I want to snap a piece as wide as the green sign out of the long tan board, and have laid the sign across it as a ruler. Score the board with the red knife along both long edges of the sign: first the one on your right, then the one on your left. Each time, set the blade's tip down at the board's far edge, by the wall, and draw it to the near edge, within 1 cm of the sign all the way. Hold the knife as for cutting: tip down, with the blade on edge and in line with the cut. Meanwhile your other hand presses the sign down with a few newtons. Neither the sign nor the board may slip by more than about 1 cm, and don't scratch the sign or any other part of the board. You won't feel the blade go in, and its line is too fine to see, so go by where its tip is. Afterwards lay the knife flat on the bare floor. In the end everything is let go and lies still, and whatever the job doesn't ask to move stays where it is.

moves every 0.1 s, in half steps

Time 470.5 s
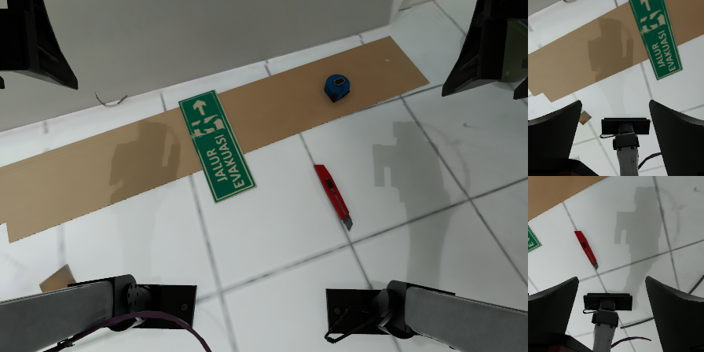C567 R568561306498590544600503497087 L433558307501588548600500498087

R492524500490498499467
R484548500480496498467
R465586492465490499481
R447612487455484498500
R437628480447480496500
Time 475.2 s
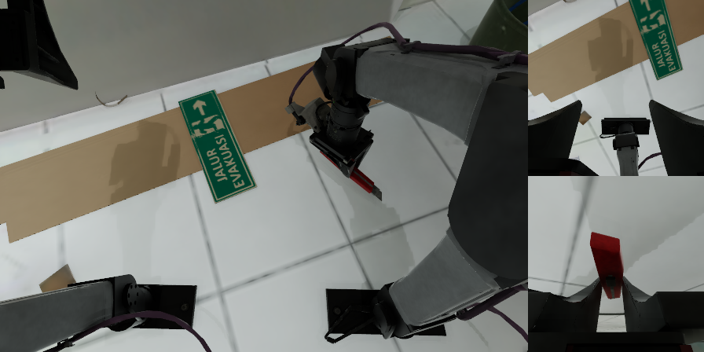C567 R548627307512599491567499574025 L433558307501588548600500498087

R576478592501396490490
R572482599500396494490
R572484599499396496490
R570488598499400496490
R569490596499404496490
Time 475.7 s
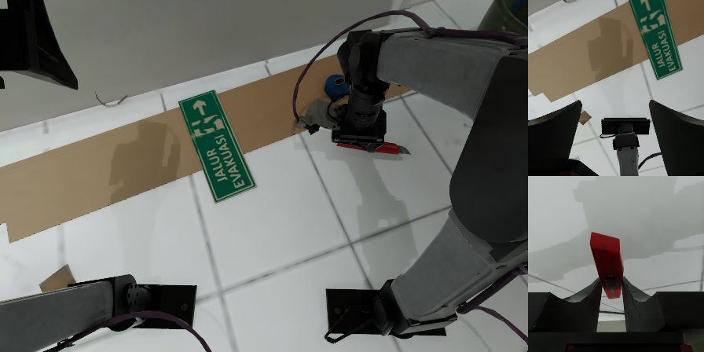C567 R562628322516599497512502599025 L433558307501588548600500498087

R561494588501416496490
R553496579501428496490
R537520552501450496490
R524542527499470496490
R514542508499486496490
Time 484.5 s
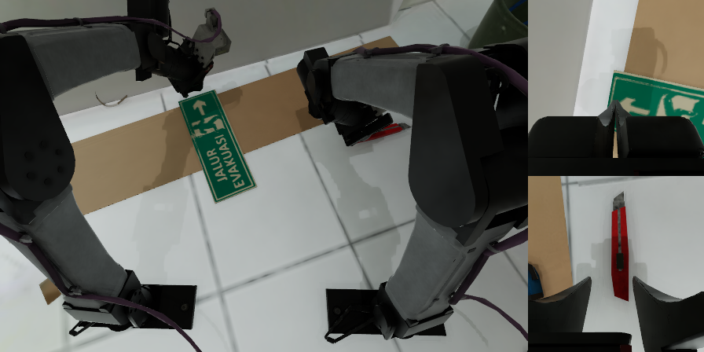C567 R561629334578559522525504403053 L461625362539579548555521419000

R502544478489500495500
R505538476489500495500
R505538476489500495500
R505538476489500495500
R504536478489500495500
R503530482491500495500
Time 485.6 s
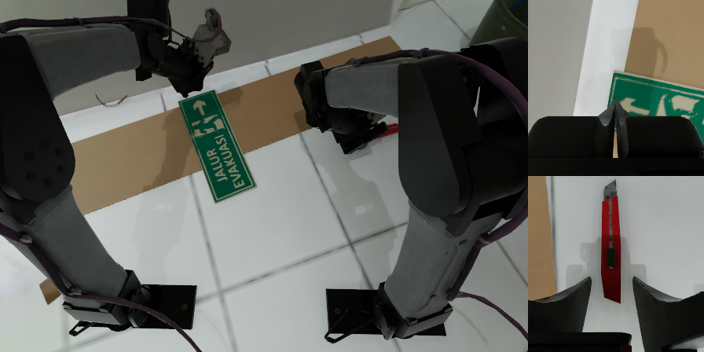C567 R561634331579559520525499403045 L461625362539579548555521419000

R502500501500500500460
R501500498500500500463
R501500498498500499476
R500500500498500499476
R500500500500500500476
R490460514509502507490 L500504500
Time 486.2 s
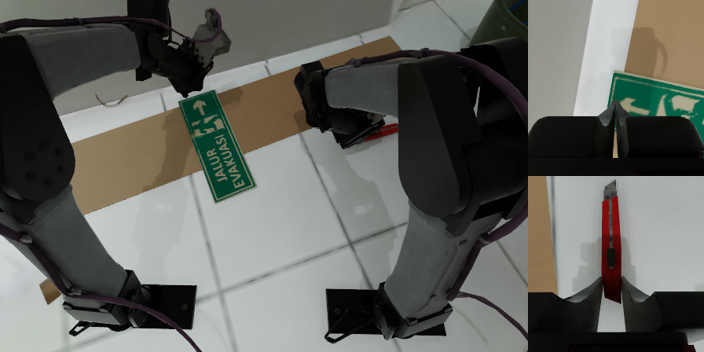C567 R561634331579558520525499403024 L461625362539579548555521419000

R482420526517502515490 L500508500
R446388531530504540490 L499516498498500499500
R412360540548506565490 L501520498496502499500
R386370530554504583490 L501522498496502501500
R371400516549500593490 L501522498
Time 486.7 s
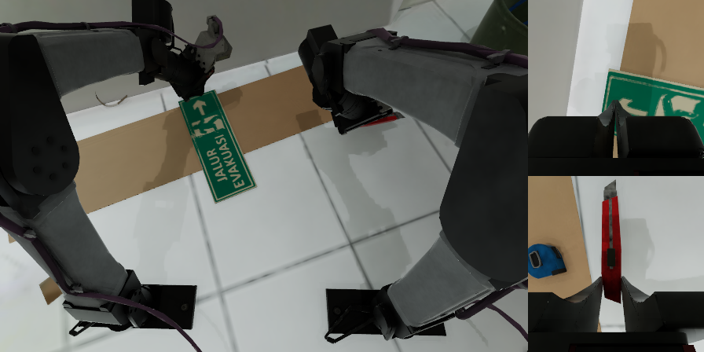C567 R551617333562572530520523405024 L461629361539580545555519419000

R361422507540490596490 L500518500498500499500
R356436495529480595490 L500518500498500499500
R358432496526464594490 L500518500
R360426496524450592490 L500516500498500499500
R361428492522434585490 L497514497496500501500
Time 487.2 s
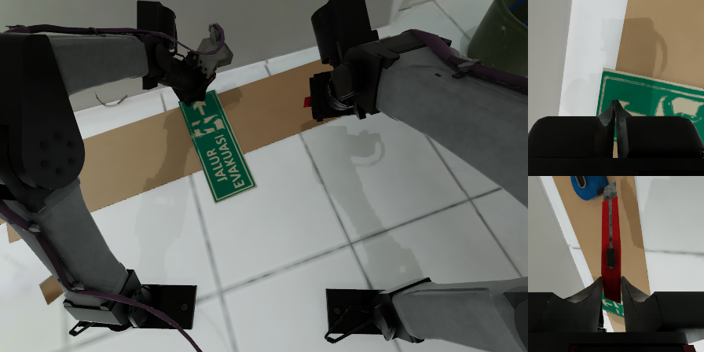C567 R526606337510583556510555417024 L461633360539581543555517418000

R362434489522420577490 L495514495495498503500
R368466488517412567490 L495510496
R369490484514406560490 L495510496497498503500
R372492489519402557490 L493512494
R377492487522398554490 L493514494495498503500
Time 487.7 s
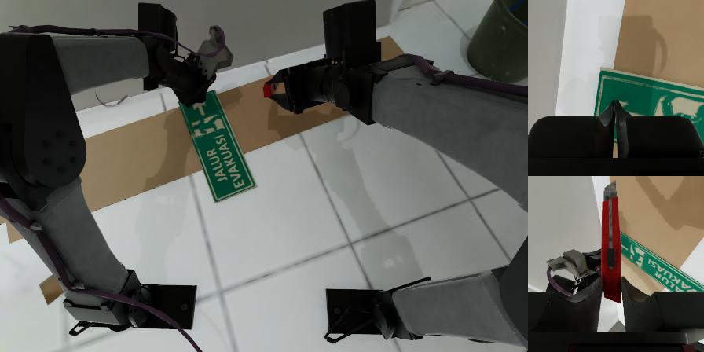C567 R503604342452566558521573434024 L461634359539582542555516418000

R391498482525400553490 L494516492495498503500
R402500481529404554490 L493518490493498502500
R412500503529418545490 L493520490493498502500
R420502519529430539490 L493520490493498502500
R439484539524454527490 L493520488493498504500
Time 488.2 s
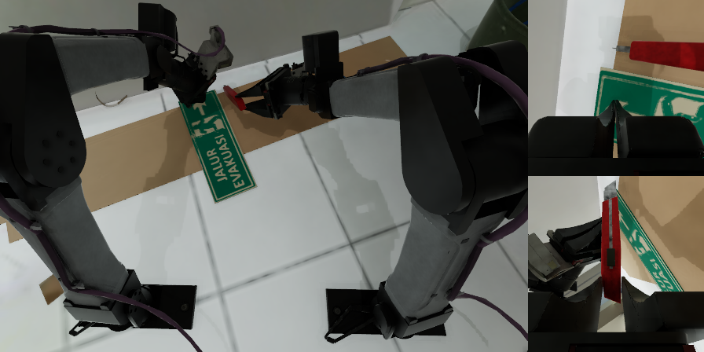C567 R486617346417545534526584452024 L461634359539582542555516418000

R457470548518474517490 L493520488493498502500
R480462521511484511490 L493520490493498502500
R493468496506488510490 L493520490493498502500
R497476482502488507490 L494518490493498502500
R499480481502488507490 L496518491
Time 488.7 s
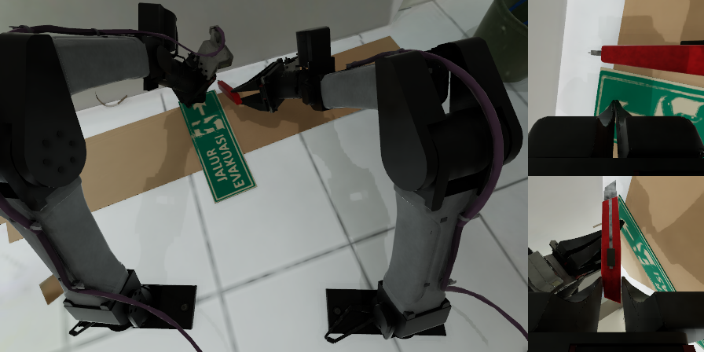C567 R484618350415543532526585454024 L461634359539582542555516418000

R499478481502488507490 L498518493
R499476483504488507490 L496518493
R498474485504488507490 L496518493
R496474484504488507490 L496518493
R496474484504488507490 L498518493
R496474484506488508490 L498518491
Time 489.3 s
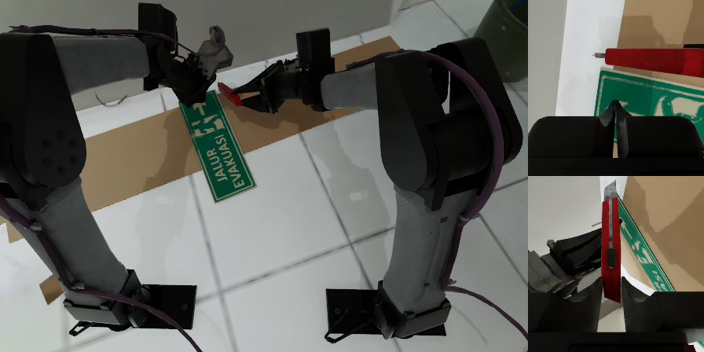C567 R484619349415542530526585454024 L461634359539582542555516418000

R497476487504490507490 L496518493
R498478491505492505490 L496518493
R499480496505496505490 L496518493
R502482501 L498518493
R501484502 L496518493
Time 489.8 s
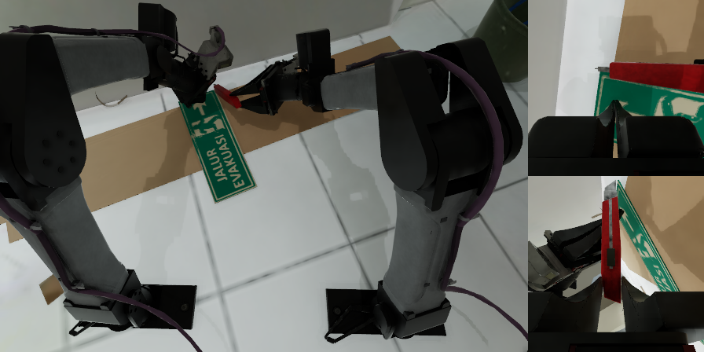C567 R484618347412540527525586455024 L461634359539582542555516418000

R501486504 L496518493
R501486504 L496518493
R501490502 L498518491
R501496502 L498518493
L496518491
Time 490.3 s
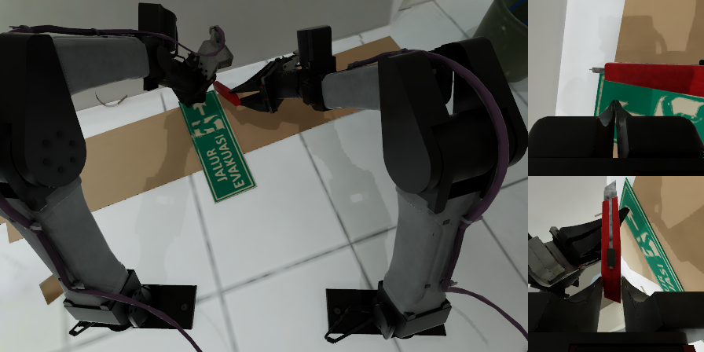C567 R483616347412539527525587457024 L461634359539582542555516418000

L496518493
L496518493
R502504499 L496518493
R507506498 L496518493
R510508494496502499490 L498518493
R511506491494502498490 L498518491
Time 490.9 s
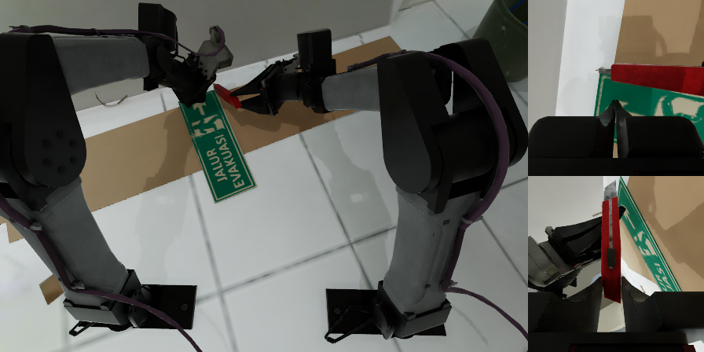C567 R484617346412539527525586456024 L461634359539582542555516418000

R512502493 L496518493
R514500496 L496518493
R509500496 L496518491
R507502498 L498516493
L496518491
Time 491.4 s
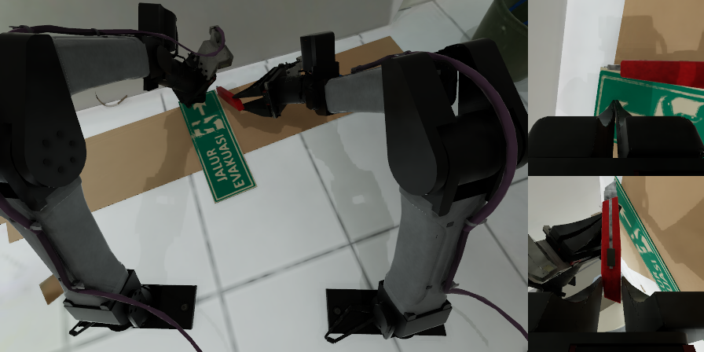C567 R485617345413540527525586455024 L461634359539582542555516418000

L496516493
L496518493
L498518493
L496518493
L496518493
L496516493
L498518491
L498518493
L496518493
R502502499498500499490 L496518493
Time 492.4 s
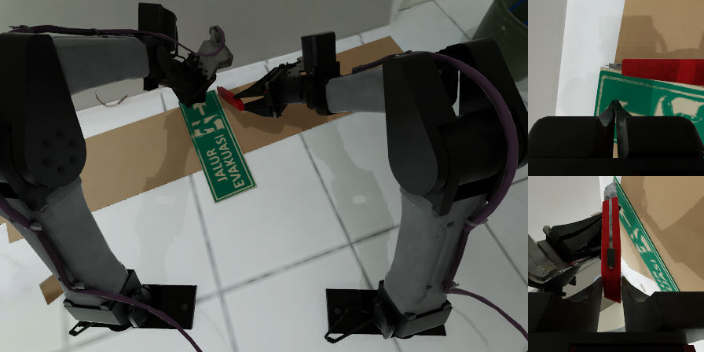C567 R486617345413540527525585454024 L461634359539582542555516418000

R503504497 L496516493
R506508493498502499490 L498516493
R507512491496502499490 L498516493
R506508485 L496518493
R507502483498502499490 L496516493
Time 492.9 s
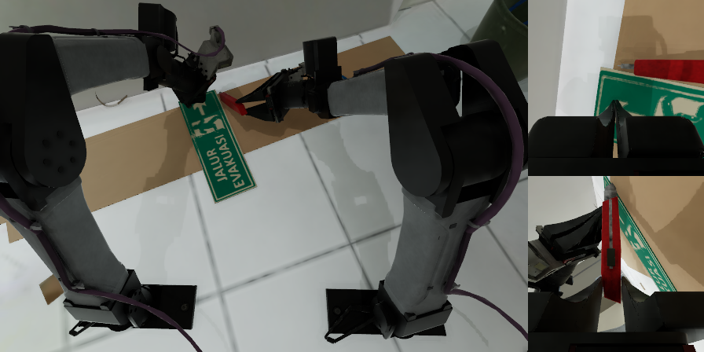C567 R487619342413542526525583451024 L461634359539582542555516418000

R510498480498502499490 L496518493
R510494478498502499490 L498518493
R513496475496502499490 L496516493
R514498471 L496518493
R513500468496502499490 L496518493
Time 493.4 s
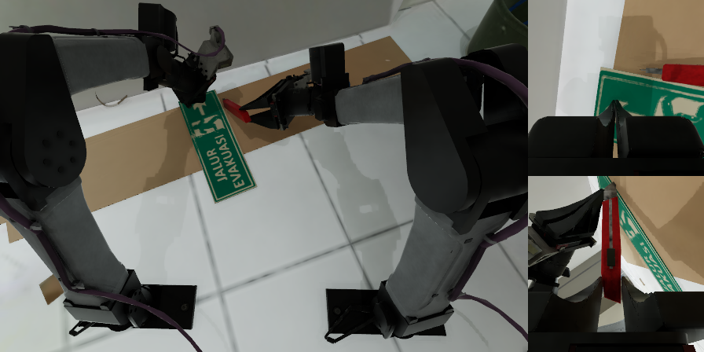C567 R490618337413543526525582449024 L461634359539582542555516418000

R514502466494502498490 L498516493
R514502466 L498516493
R514500466496502499490 L496518493
R514502466496502499490 L496516493
R513502468496502499490 L496518493
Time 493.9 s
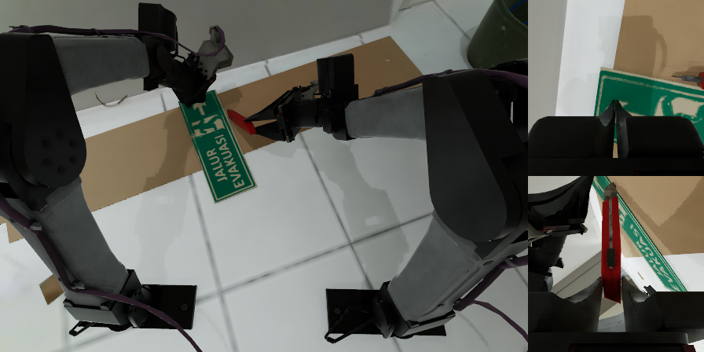C567 R493617329414544525526580446024 L461634359539582542555516418000

R513504468496502499490 L496518493
R515504469496502499490 L498516493
R514504466496502499490 L498518491
R514502466496502499490 L496516493
R514504466 L496518493
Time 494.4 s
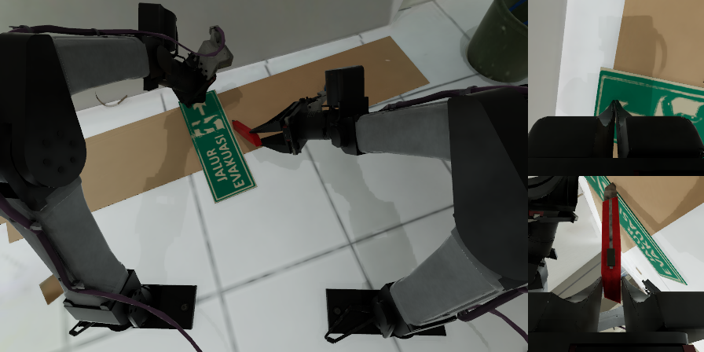C567 R496617321415546525525578443024 L461634359539582542555516418000

R514504466496502499490 L496518493
R514506464 L496518493
R514506464496502499490 L496518491
R514506464 L498516493
R514508464496502499490 L498518491
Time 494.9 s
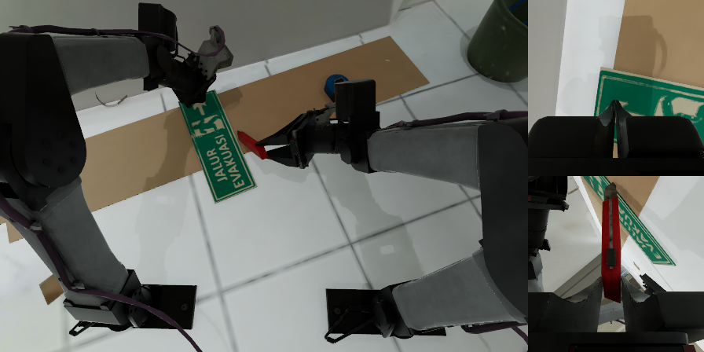C567 R499616313415547526525577441024 L461634359539582542555516418000

R514508464496502499490 L496518493
R514508464 L496518493
R514508464496502499490 L496518491
R512508464 L496518493
R513508462496502499490 L496518491
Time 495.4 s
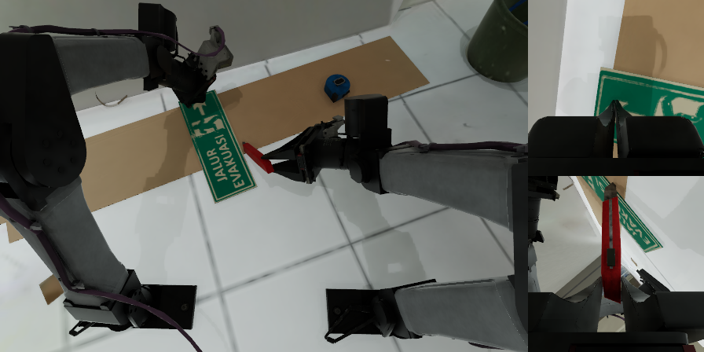C567 R502616306416547526524576440024 L461634359539582542555516418000

R513510462 L496518491
R513510462496502499490 L496518491
R512512464 L496518491
R511508470498502499490 L496518491
R509504475 L496518491
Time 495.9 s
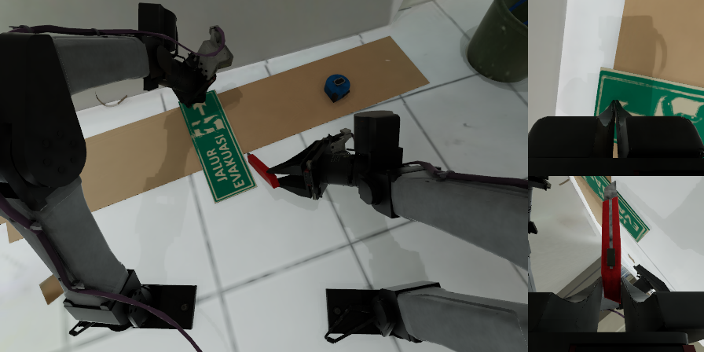C567 R504615298416547528523576440024 L461634359539582542555516418000

R505500481502502499490 L496518491
R504496485504502499490 L496518491
R488482507504504495490 L496518493
R473466530501506490490 L496518493
R423480560504502487490 L496518493
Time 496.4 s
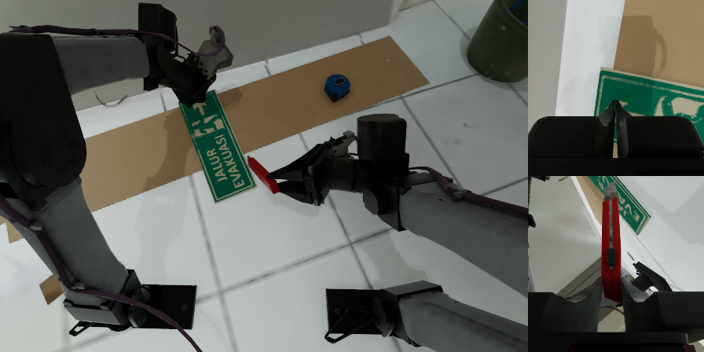C567 R503612296417548529524577441024 L461634359539582542555516418000

R378492587514498487490 L496518493
R350506591517498492490 L498518493
R345518586514502494490 L498518493
R345514596514516496490 L496518493
R344512606515528498490 L496516493
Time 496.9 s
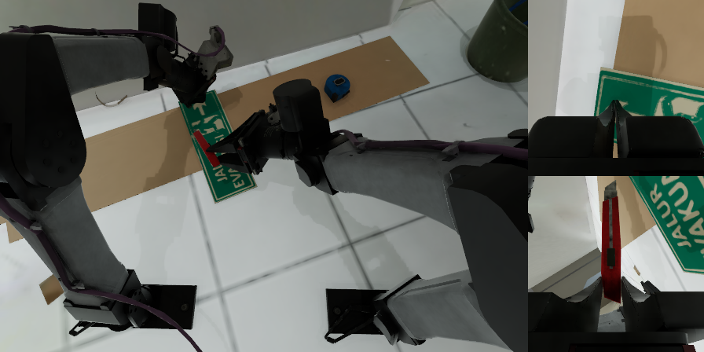C567 R472609310415544529529585456024 L461634359539582542555516418000

R363526618508556500490 L496518493
R382544627499576502490 L498516493
R412556623492574498490 L498516493
R436556619492562498490 L496518493
R458532605498540499490 L496516493
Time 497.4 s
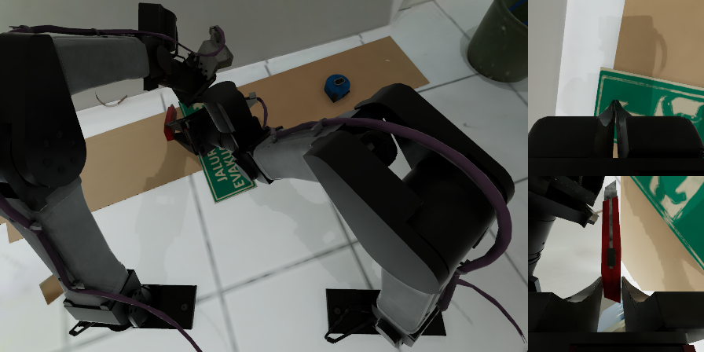C567 R451615328427543553516586451024 L461634359539582542555516418000

R470518587501520502490 L496518493
R483500545501510502490 L498518493
R496490513502506501490 L498518493
R501498502 L496516493
R502496501 L496518493
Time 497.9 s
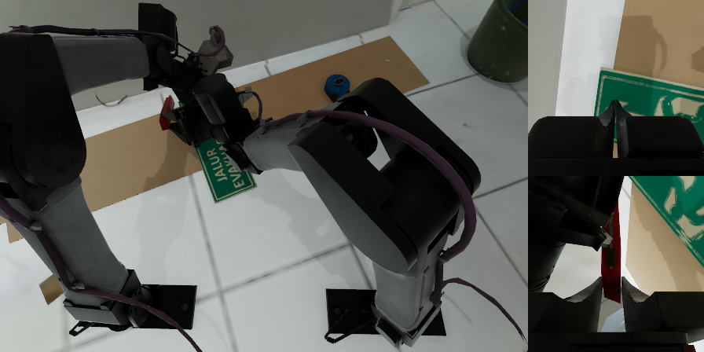C567 R448615332428543555514586451024 L461634359539582542555516418000

R503498503 L496516493
R503500505 L496518493
R502500507 L496516493
R502500507 L498516493
R500500506 L498518493
R502500507 L498516493
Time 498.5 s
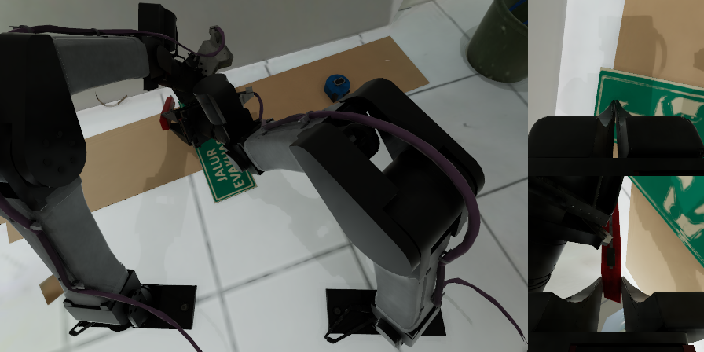C567 R449615332429543556513586451024 L461634359539582542555516418000

R502500507 L496518493
R503502505 L496516493
L496516493
L496516493
L498518493
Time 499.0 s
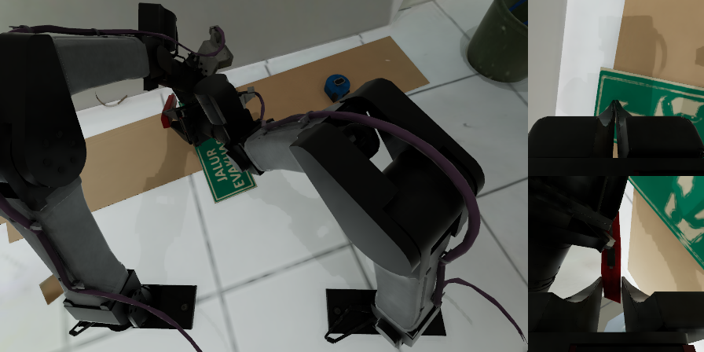C567 R449615333430542558512587451024 L461634359539582542555516418000

L498516493
L496516493
R499504496 L496516493
R498506491498498499490 L496516493
R498508485497498497490 L498518493
R498510479 L498518493
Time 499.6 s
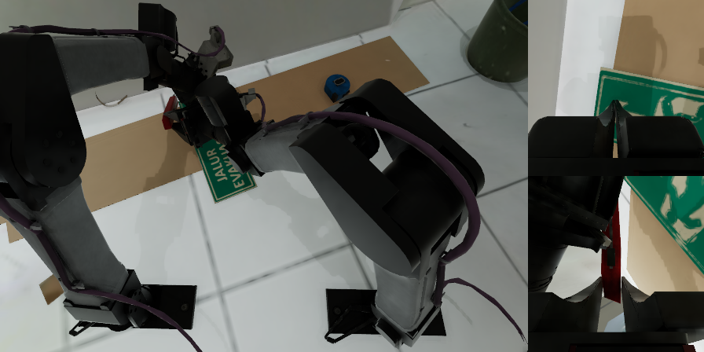C567 R450616333431543558513586451024 L461634359539582542555516418000

R498508479497496497490 L496518493
R496506478 L496518493
R494498486 L496518491
R493496488 L496518493
R493494490 L496518491
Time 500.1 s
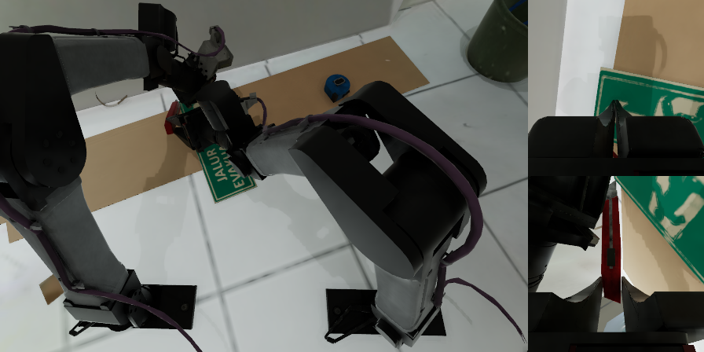C567 R451617331431545557514585450024 L461634359539582542555516418000

R493494490 L496518491
R493494490 L496518491
R494496492 L496518491
R497500495 L496518491
R499502496 L496518491
R499502498 L496518491
L496518491
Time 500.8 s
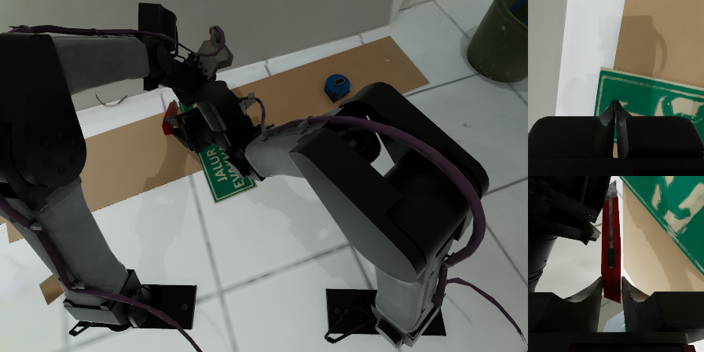C567 R450617330430544556514585450024 L461634359539582542555516418000

L496518491
L496518491
L496518491
R499504496 L496518491
R500506494498498499490 L496518491
R503512490 L496518491
R503514488497498497490 L496518491
R507510483 L496518491
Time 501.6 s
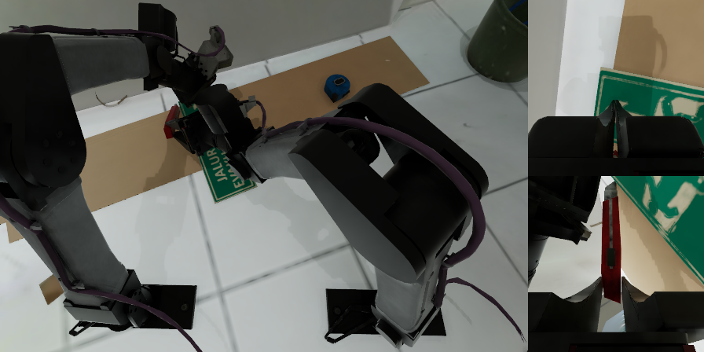C567 R450619328431546555515584449024 L461634359539582542555516418000

R508502479 L498518491
R511498474499498498490 L496518491
R512496470 L496518491
R513496468498498499490 L496518491
R515498467499498498490 L496518491
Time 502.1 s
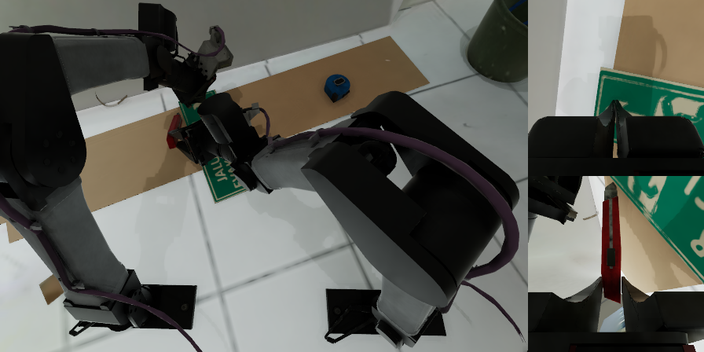C567 R453619322431548553518583448024 L461634359539582542555516418000

R517500467499498498490 L496518491
R517500467499496498490 L496518491
R517500467 L496518491
R518502466497496497490 L496518491
R516504465 L496518491
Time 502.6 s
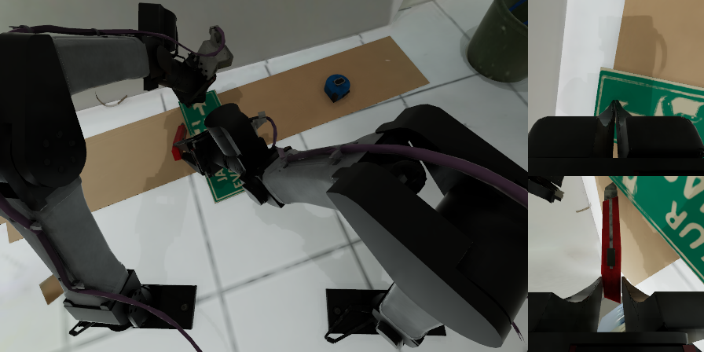C567 R457618315430550551520582447024 L461634359539582542555516418000

R516502465 L496518491
R517504463499496498490 L496518491
R518504466 L496518491
R517502467498496499490 L496518491
R517502467 L496518491
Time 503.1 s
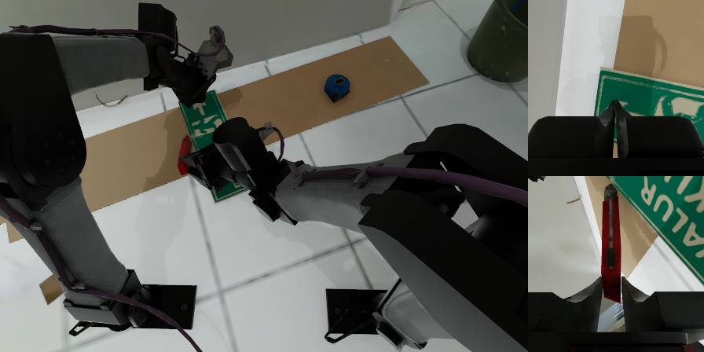C567 R461618307430552549523581446024 L461634359539582542555516418000

R515502467498496499490 L496518491
R516502465 L496518491
R516502465498496499490 L496518493
R518504466 L496518493
R518504466499496498490 L496518493
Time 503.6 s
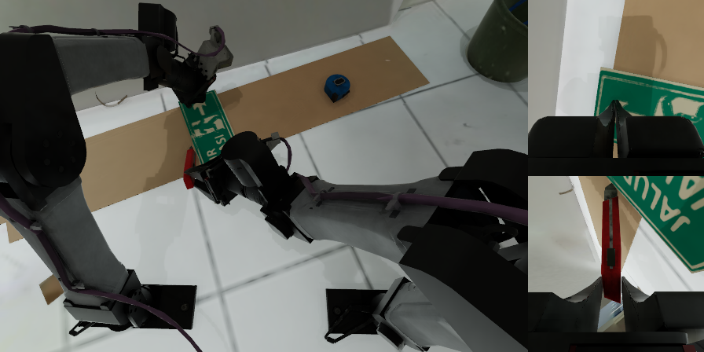C567 R464618299429553547525580446024 L461634359539582542555516418000

R518506464 L496516493
R518506466498496499490 L496518493
R520508464499496498490 L498518493
R520510466 L498516493
R518508466498496499490 L496518493
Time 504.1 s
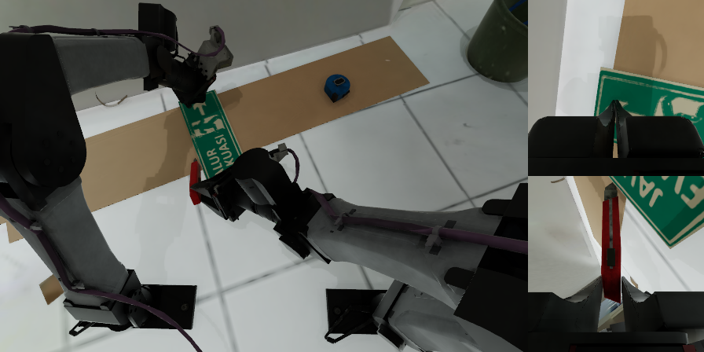C567 R468617291428553544527580447024 L461634359539582542555516418000

R520510466499496498490 L496516493
R520510466498496499490 L498516493
R518508466500496500490 L498516493
R519510468498496499490 L496516493
R515504475500496500490 L496516493
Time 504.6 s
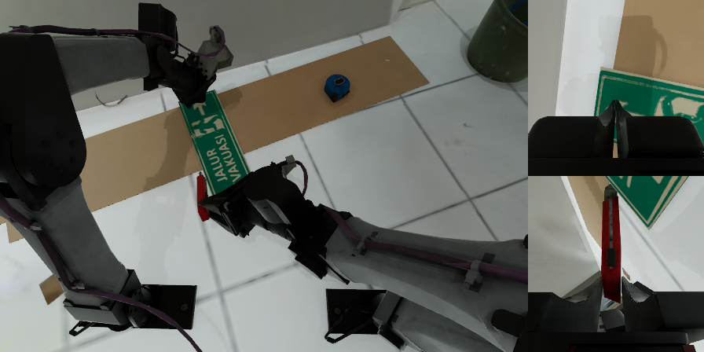C567 R473618284427554542528580447024 L461634359539582542555516418000

R511496482 L496516493
R508488486503498503490 L496516493
R510486486505498505490 L496518493
R508494492 L498518493
R503502497 L498518493
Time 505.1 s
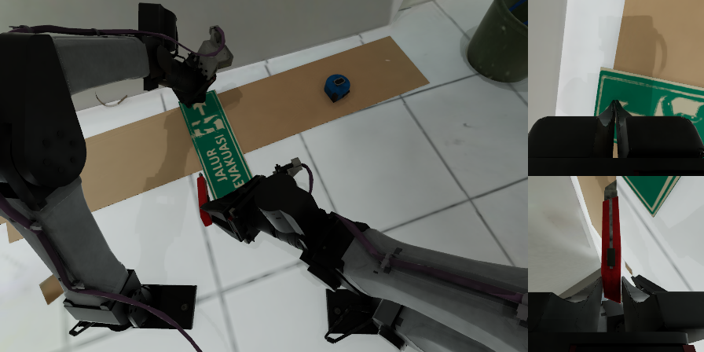C567 R474614281424550543526582450024 L461634359539582542555516418000

R500506500 L496518493
R500508500 L496518493
R500508500 L496518493
R500508500 L498518493
R500510500 L498518491
R501510498 L496518493
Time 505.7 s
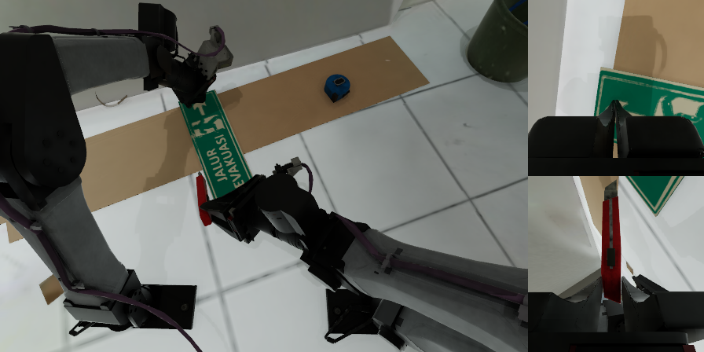C567 R474613281424549543525583450024 L461634359539582542555516418000

R501512498 L496518493
R501510498 L496518493
R500508500 L496518493
L496518493
L496518493
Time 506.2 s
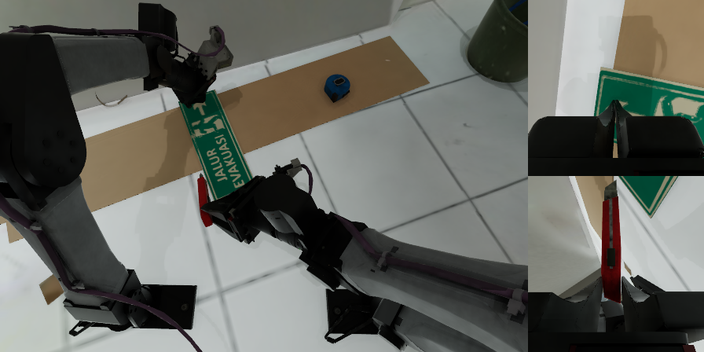C567 R474615281425550542526582449024 L461634359539582542555516418000

L498518491
L498518491
R496468515511504499490 L499496504501500502500
R491440531521508498490 L500476515508500500500
R510430544543514479490 L500460523513500499500
R528420558567518462490 L502444530517500499500
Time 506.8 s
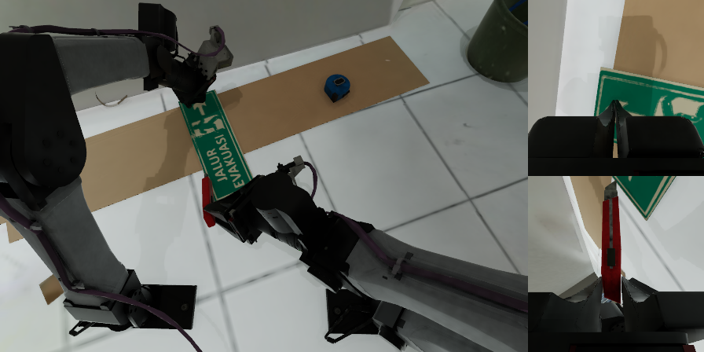C567 R477614281430555546535582454024 L461634359539582542555516418000

R559464550574518442490 L503436534519500497500
R583508546572518427490 L504426538523500498500
R583512546566518421490 L505422541524502496500
R581502545560516419490 L507416543526502497500
R582502540552512417490 L507412543528502495500
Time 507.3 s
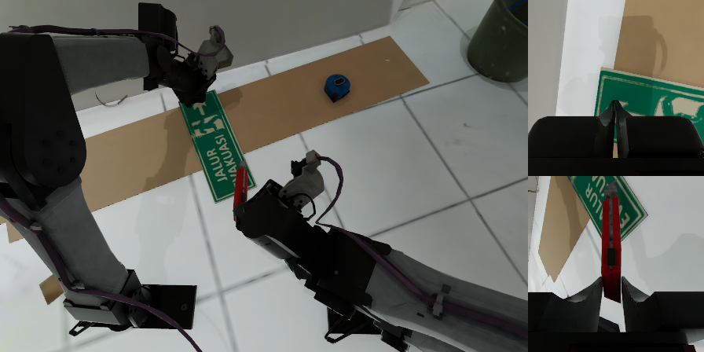C567 R492621283461564566573565480024 L461634360539582542555517418000

R581500537546506415490 L508406546528502495500
R578496532544502415490 L509404542528502495500
R577496528541498414490 L509402542528502495500
R573494522537496421490 L508402538528502495540
R569496519532494428490 L510406532528502495540
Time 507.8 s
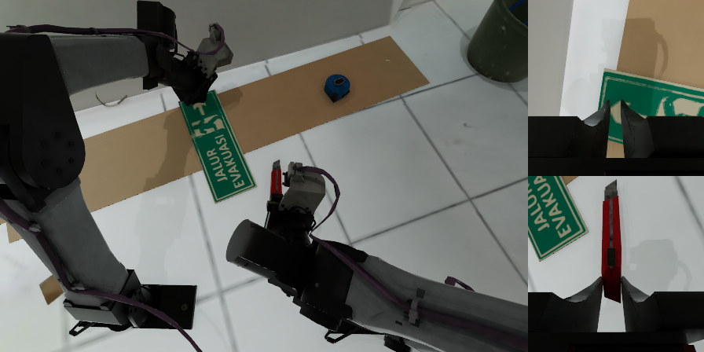C567 R508628282494565575599516494024 L461632361539581544555518418026

R548510515527496449490 L510408532526502495540
R532526511520496466490 L509418527524502496540
R522526510515500483490 L508426523520502495540
R521520508511502491490 L508428523519502497522
R514506508509504496490 L508428523519502497506
